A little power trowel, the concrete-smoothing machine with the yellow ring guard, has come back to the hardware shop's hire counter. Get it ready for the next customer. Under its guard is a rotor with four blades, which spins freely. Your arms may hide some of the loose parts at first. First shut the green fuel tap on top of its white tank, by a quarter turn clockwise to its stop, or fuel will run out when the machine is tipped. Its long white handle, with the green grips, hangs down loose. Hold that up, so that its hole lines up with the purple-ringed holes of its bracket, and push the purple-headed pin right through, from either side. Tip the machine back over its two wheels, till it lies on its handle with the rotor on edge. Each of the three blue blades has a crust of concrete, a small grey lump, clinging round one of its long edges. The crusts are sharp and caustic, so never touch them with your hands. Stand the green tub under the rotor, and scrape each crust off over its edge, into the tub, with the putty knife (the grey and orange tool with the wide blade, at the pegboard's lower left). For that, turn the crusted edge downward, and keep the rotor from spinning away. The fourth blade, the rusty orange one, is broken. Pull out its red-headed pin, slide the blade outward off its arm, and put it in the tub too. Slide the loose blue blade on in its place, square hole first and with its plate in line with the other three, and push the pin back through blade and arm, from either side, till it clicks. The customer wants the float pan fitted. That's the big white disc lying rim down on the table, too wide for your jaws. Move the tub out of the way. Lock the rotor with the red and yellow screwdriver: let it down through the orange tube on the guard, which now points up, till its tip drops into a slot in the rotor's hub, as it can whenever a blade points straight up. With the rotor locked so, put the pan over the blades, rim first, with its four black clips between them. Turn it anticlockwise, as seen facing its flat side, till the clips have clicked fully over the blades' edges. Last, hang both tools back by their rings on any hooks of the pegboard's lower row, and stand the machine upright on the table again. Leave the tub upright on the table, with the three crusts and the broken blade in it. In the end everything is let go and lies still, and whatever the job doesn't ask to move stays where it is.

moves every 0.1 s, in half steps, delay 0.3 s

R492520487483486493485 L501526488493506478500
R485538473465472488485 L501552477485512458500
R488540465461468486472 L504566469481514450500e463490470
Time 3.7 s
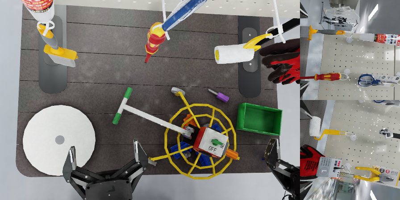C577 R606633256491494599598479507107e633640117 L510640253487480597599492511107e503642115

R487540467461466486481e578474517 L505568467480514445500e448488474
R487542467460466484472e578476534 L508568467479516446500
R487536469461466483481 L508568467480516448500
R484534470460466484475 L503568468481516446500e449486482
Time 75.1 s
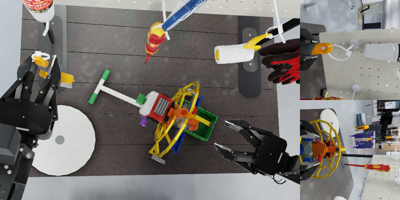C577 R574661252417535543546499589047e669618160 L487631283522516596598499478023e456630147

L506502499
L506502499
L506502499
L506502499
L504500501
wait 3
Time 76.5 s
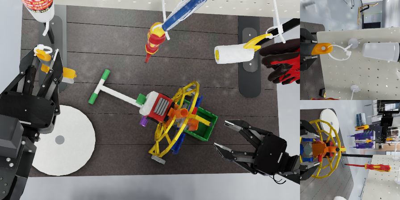C577 R574661252417535543546499589047e669618160 L488631286523516596597499477023e457630150

L499502516
L500502514
L500502510
L500502510
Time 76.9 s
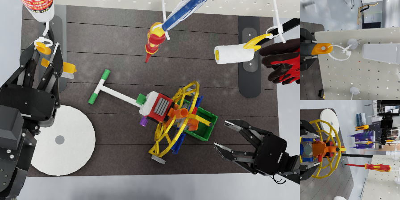C577 R574661252417535543546499589047e669618160 L488631288523516596597499477023e457630152

L498502513
L500504514
L500504514
L500502510
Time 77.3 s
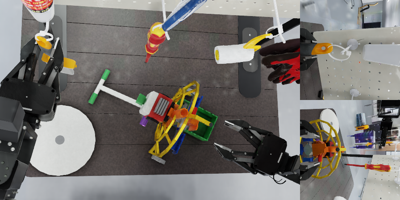C577 R574661252417535543546499589047e669618160 L487632291523516596597499477023e458630154

L498500511
L501500513
L500500514
L501500513
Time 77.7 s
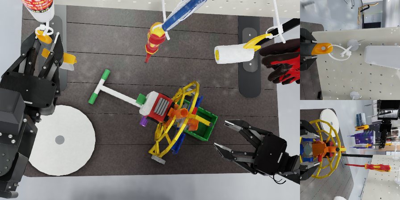C577 R574661252417535543546499589047e669618160 L487633293523516596597499477023e459630157

L499506509
L499512504
L501512503
L501510503
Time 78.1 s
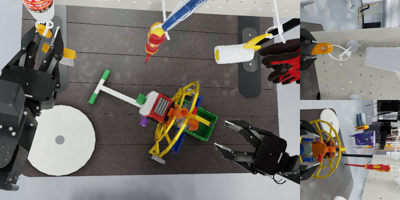C577 R574661252417535543546499589047e669618160 L488633295523516596597499477023e460630158

L499510502
L499510502
L500510500
L500510500
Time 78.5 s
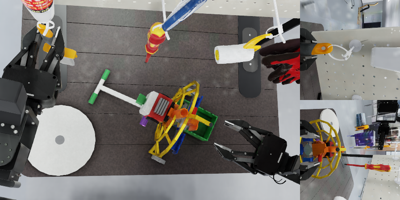C577 R574661252417535543546499589047e669618160 L487635296523516596597499477023e461630159

L498512499
L498512499
L498512499
L499512497
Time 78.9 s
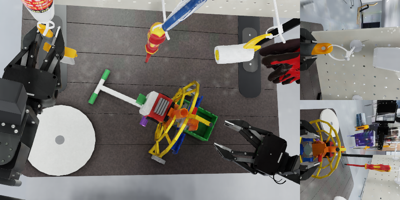C577 R574661252417535543546499589047e669618160 L488635296523515596597499477023e461630159

L500500500500500500490
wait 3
R481506506499496502491 L500502500500500500522
R462514513498494503491 L500502500500500500522
R457514517499496502494 L500502500500500500519
R461514517 L500502500500500500505
